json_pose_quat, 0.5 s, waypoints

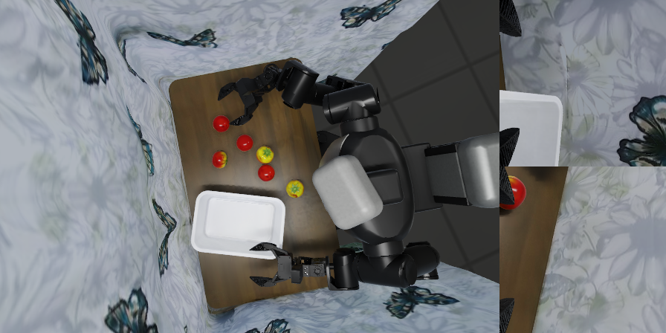R 374 -339 246, 78 21 -59, 27 -96 1, 92. L 381 219 248, 96 -17 -24, -17 -99 1, 92. Camera 321 -65 1444, -1 -5 -100, -98 18 0
{"right": {"position": [0.374, -0.339, 0.246], "rotation": [0.056, -0.882, -0.122, -0.451], "gripper": 0.092}, "left": {"position": [0.381, 0.219, 0.248], "rotation": [0.057, 0.785, -0.063, 0.613], "gripper": 0.092}}

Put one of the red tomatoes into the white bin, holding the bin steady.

{"right": {"position": [0.386, -0.332, 0.239], "rotation": [0.060, -0.882, -0.129, -0.450]}}
